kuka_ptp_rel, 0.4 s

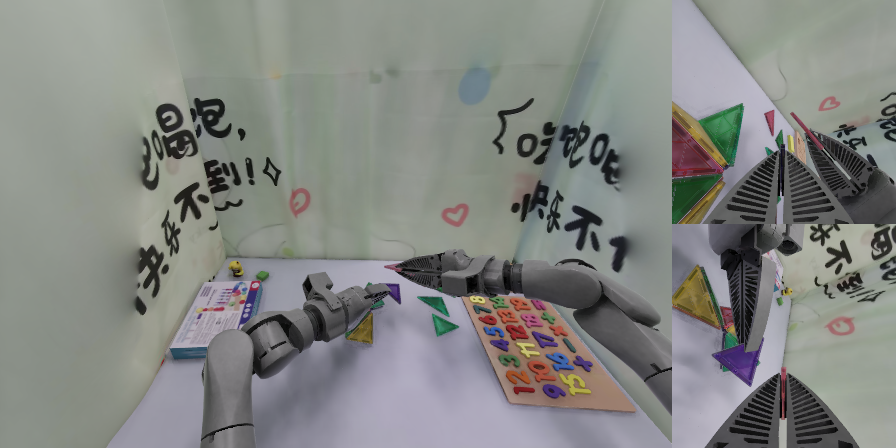R joints -72 -40 4 -102 -25 33 46, 430 -143 137, 60 70 -40, 46 10 88, 5. L joints 82 -25 -6 -119 -50 70 6, 387 -96 101, 66 -70 -29, -4 -42 91, 4. Base. Camera -120 24 584, 87 0 -50, 0 -100 0

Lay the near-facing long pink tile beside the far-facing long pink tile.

R: PTP_REL {A1 -1.42, A2 1.45, A3 -0.18, A4 2.25, A5 -14.34, A6 1.60, A7 -9.67}
R: GRIP(0.0)
L: PTP_REL {A1 -1.91, A2 -0.38, A3 2.08, A4 5.46, A5 -12.68, A6 -3.26, A7 16.33}
L: GRIP(0.0)
